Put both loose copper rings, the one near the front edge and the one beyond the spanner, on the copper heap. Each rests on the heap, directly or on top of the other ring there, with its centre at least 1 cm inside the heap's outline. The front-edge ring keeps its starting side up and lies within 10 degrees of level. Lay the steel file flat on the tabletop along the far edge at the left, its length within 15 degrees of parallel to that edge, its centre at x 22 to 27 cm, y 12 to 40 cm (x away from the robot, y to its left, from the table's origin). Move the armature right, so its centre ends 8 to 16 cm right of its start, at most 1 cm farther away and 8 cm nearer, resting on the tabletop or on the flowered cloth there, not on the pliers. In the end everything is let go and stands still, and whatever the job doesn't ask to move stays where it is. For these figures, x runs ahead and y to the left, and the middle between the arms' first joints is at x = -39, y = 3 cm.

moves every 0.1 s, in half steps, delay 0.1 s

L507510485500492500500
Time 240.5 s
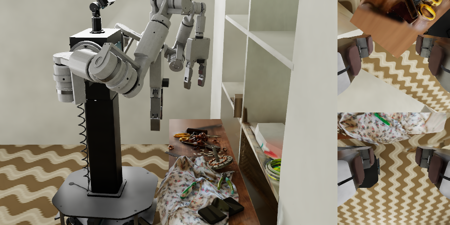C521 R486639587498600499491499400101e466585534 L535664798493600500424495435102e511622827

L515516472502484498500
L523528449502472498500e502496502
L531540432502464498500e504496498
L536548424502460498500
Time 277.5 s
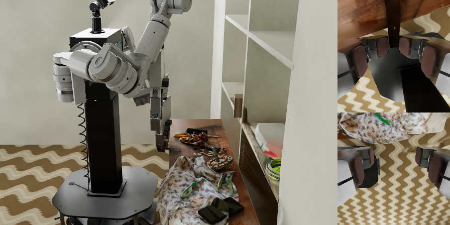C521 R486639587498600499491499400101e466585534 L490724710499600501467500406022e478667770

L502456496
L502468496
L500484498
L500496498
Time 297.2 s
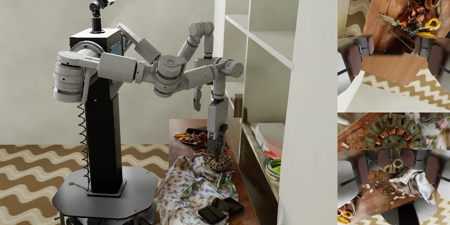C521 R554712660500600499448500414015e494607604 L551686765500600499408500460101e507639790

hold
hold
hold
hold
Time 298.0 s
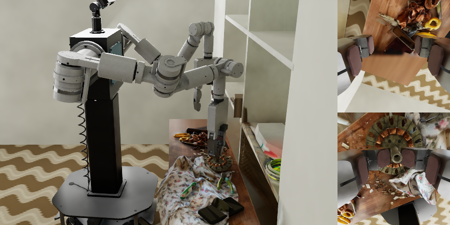C521 R554712660500600500448500414016e494607604 L551686765500600499408500460101e507639790

hold
hold
hold
hold
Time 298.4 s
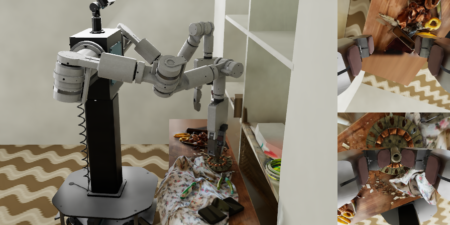C521 R554712660500600500449500414016e494607604 L551686765500600499408500460101e507639790

hold
hold
hold
hold
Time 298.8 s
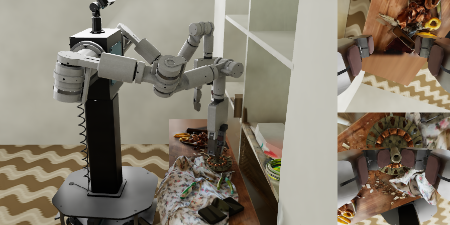C521 R554712660500600500449500414016e494607604 L551686765500600499408500460101e507639790

hold
hold
hold
hold
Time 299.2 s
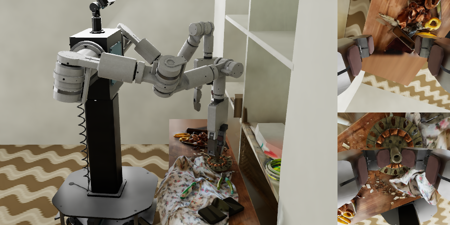C521 R555712660500600500449500414016e494607604 L551686765500600499408500460101e507639790

hold
hold
hold
hold
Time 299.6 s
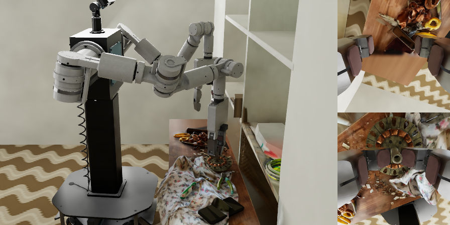C521 R555712660501600500449500414015e494607604 L551686765500600499408500460101e507639790

hold
hold
R500500500500500500496
R500500500500500500494
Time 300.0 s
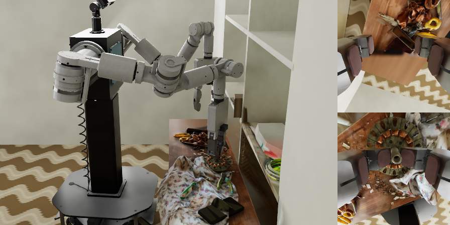C521 R554712660500600500449500414012e494607604 L551686765500600499408500460101e507639790

hold
hold
hold
hold
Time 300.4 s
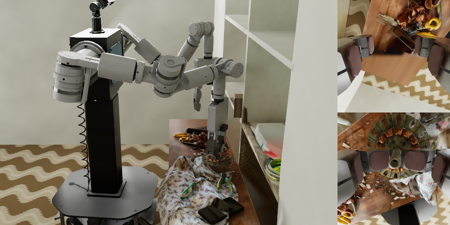C521 R554712660500600499449500414004e494608604 L551686765500600499408500460101e507639790

hold
hold
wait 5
R517500510
R536500520
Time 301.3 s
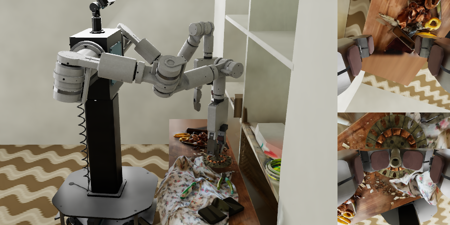C521 R555712660500600500448499414004e493605609 L551686765500600499408500460101e507639790

R539488524
R537472528
R518452514
R497432508
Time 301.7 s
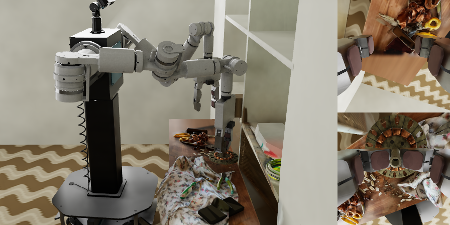C521 R563707665500600499449500414004e491594623 L551686765500600499408500460101e507639790

R504440502e493460515
R504456500
R500478500
R500494502
